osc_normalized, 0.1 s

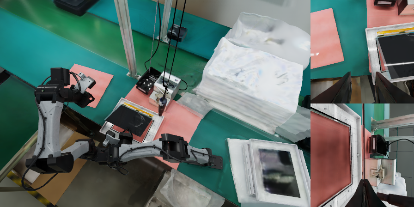R 109 111 126, 90 1 -43, 42 -18 89, 2. L 219 296 261, 44 -24 -87, -50 -86 -1, 34. Camera -160 -35 974, 46 1 -89, 6 -100 2

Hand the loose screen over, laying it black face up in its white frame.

[-0.001, 0.002, 0.004, 0.005, 0.001, -0.003, 1.00, 0.000, 0.000, 0.000, 0.000, 0.000, 0.000, 0.29]
